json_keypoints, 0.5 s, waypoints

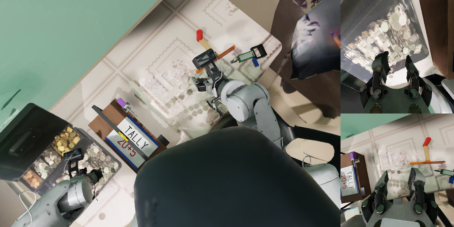R 411 -168 235, 66 26 -70, 26 -96 -10, 56. L 206 336 85, 20 0 -98, 0 -100 0, 42. Camera 190 20 1054, 15 -5 -99, -32 -95 0
{"right": {"points": [331.6, -198.5, 319.2, 401.5, -131.4, 238.9, 421.2, -204.1, 231.0]}, "left": {"points": [181.8, 336.3, 202.1, 206.1, 305.3, 84.5, 205.8, 367.4, 84.5]}}

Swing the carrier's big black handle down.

{"right": {"points": [282.4, -62.9, 311.5, 297.6, 32.8, 231.4, 326.1, -28.1, 198.9]}, "left": {"points": [182.5, 336.3, 204.1, 207.3, 305.5, 86.6, 207.1, 367.4, 86.7]}}
